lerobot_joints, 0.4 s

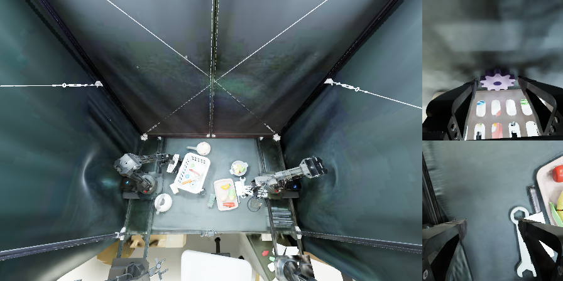R joints 10 -25 48 18 67 -72, -98 -280 130, -28 -6 -96, 23 97 -12, 56. L joints 50 -1 58 -41 31 -78, 135 242 14, -13 -36 -92, 95 -32 -1, 60. Camera -231 25 1269, 44 -2 -90, -1 -100 2
{"right_j1.pos": 10.3, "right_j2.pos": -24.9, "right_j3.pos": 47.7, "right_j4.pos": 18.0, "right_j5.pos": 67.0, "right_j6.pos": -71.6, "right_grip.pos": 93, "left_j1.pos": 49.6, "left_j2.pos": -1.0, "left_j3.pos": 57.9, "left_j4.pos": -40.8, "left_j5.pos": 30.7, "left_j6.pos": -77.9, "left_grip.pos": 99}

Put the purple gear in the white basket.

{"right_j1.pos": 10.3, "right_j2.pos": -24.9, "right_j3.pos": 47.7, "right_j4.pos": 18.0, "right_j5.pos": 67.0, "right_j6.pos": -71.6, "right_grip.pos": 93, "left_j1.pos": 49.6, "left_j2.pos": 0.2, "left_j3.pos": 58.5, "left_j4.pos": -40.5, "left_j5.pos": 30.9, "left_j6.pos": -78.4, "left_grip.pos": 33}
